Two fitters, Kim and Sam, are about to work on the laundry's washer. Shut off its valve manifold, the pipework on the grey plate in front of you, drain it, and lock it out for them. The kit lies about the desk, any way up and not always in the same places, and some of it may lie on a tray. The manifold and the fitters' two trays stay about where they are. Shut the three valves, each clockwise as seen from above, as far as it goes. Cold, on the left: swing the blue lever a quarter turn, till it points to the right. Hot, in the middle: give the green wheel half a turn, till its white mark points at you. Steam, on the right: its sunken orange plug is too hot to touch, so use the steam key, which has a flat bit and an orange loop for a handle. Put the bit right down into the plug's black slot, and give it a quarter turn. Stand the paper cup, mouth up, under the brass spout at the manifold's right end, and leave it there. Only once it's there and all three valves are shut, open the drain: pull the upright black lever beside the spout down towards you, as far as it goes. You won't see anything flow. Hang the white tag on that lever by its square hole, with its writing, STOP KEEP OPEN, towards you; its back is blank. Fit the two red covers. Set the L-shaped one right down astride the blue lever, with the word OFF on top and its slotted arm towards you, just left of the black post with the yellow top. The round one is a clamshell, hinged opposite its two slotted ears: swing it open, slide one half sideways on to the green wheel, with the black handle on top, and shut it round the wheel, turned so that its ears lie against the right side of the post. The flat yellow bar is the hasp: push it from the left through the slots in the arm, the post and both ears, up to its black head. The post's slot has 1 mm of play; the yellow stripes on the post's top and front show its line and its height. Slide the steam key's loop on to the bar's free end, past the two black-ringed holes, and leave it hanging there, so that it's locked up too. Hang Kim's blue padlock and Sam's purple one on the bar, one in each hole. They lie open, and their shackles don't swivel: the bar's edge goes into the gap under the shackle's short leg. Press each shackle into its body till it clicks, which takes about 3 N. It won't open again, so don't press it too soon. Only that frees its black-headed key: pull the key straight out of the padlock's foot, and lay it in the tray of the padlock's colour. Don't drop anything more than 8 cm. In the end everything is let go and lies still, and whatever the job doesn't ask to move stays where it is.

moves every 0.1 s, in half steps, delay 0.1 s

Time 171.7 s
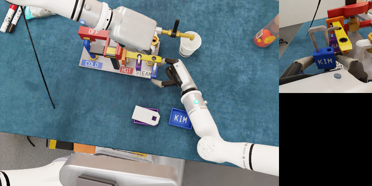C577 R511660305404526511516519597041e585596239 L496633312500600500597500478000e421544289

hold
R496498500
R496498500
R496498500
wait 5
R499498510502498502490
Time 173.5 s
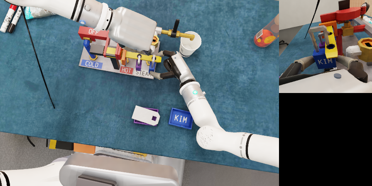C577 R510659311403524509514518597041e584596242 L496633312500600500597500478000e421545289

R504502504
R504502502
R504502502
R504502502
R504502502
hold
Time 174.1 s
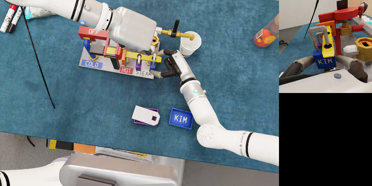C577 R511660312403524509514518597041e584595242 L496633312500600500597500478000e422545289

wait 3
L528510499
R498500500 L556520499
L552514496
L544520497
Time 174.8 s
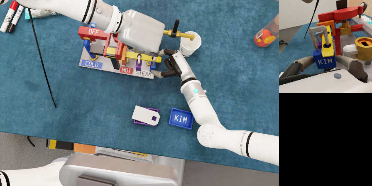C577 R511660312403524509514518597041e584595243 L502636312500600500597500477000e425547290

L542526501
L532520496
L514520498
L504524504
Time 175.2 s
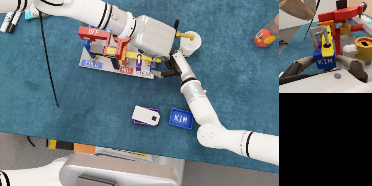C577 R511660312403524509514518597041e584595243 L509640311500600500597500477000e430552292

L500518502
L500514500
L500516500
L500512500
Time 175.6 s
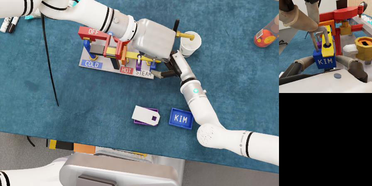C577 R511660312403524509514518597041e584595243 L510644312500600500597500477000e431555292

L500510500
L500512502
L498514502
L498514500
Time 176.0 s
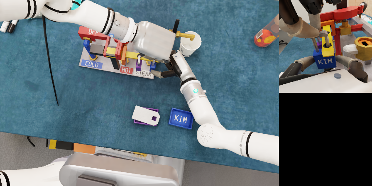C577 R511660312403524509514518597041e584595243 L510646312500600499597499477000e431557292

L498516500
L498514500
L498508500
L498506500
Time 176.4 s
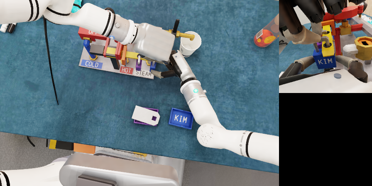C577 R511660312403524509514518597041e584595243 L510648312501600500597499477000e431559293

L496506500
L496504500
L496504502
L496504502
L498504500
L498504500
L496504502
L496504502
L498504500
L498504500
L496504502
R500502500 L496490502
R500506500 L496478500
R502512500 L498472502
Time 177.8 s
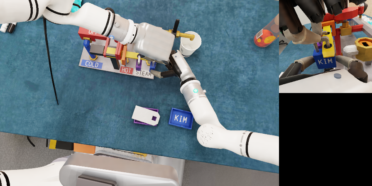C577 R510659312403523509513518597041e584596243 L510647311500600499597500478000e431558292

R506516499 L502478502
R506516497 L502482504
R506516497 L502482502
R505516495 L500478502
